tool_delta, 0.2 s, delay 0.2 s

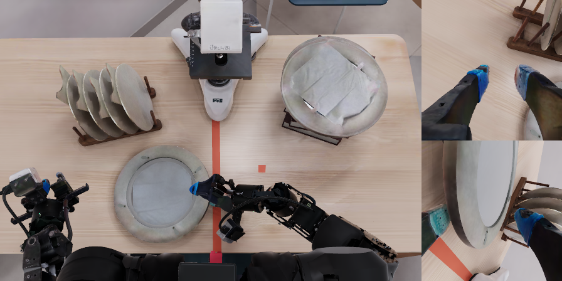R -32 934 203, -84 51 17, -50 -86 12, 67. L -346 844 218, -25 58 77, 90 -15 40, 26. Camera 998, -1 94 34, 100 1 0

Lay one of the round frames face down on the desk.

R498476510535500498503 L500500500500500500498
